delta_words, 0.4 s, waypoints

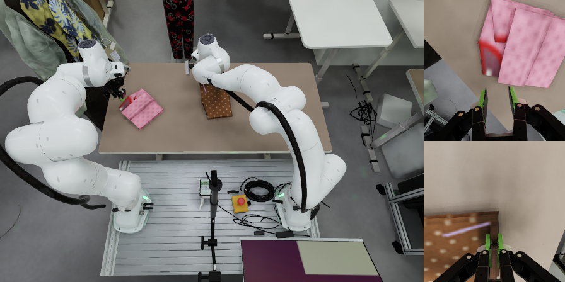R -16 1099 909, -2 99 14, -10 -14 98, 12. L -470 1010 725, 0 100 1, 89 0 -45, 39. Camera 1129, 1 90 43, 100 -1 0

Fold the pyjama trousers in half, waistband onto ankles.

R up 12 near 1 tipaway 0 open 28 L left 7 down 21 away 15 tipnear 1 cw 1 open 1
